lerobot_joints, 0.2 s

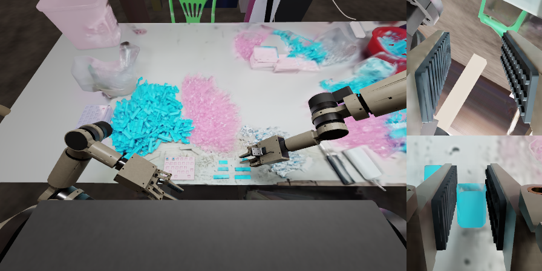R joints 13 74 121 100 -94 4 -9, 322 -168 55, 0 48 -88, 100 1 0, 17. L joints 47 85 -51 -99 96 -90 22, 180 89 158, -42 -77 -47, 85 -15 -51, 30. Base. Head 0 66. Camera 172 2 640, 41 1 -91, 0 -100 -1
{"right_j1.pos": 13.4, "right_j2.pos": 73.8, "right_j3.pos": 121.5, "right_j4.pos": 99.7, "right_j5.pos": -93.9, "right_j6.pos": 4.1, "right_j7.pos": -9.2, "right_grip.pos": 22, "left_j1.pos": 47.2, "left_j2.pos": 84.5, "left_j3.pos": -51.5, "left_j4.pos": -98.6, "left_j5.pos": 96.5, "left_j6.pos": -89.9, "left_j7.pos": 21.8, "left_grip.pos": 39, "forward.pos": 0.0, "left.pos": 0.0, "turn_left.pos": 0.0, "pan.pos": 0.0, "tilt.pos": 65.9}

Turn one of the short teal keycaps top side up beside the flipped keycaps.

{"right_j1.pos": 13.4, "right_j2.pos": 73.8, "right_j3.pos": 121.5, "right_j4.pos": 99.7, "right_j5.pos": -93.9, "right_j6.pos": 4.1, "right_j7.pos": -9.2, "right_grip.pos": 15, "left_j1.pos": 43.0, "left_j2.pos": 83.3, "left_j3.pos": -47.5, "left_j4.pos": -99.5, "left_j5.pos": 97.5, "left_j6.pos": -94.4, "left_j7.pos": 10.4, "left_grip.pos": 41, "forward.pos": 0.0, "left.pos": 0.0, "turn_left.pos": 0.0, "pan.pos": 0.0, "tilt.pos": 66.0}
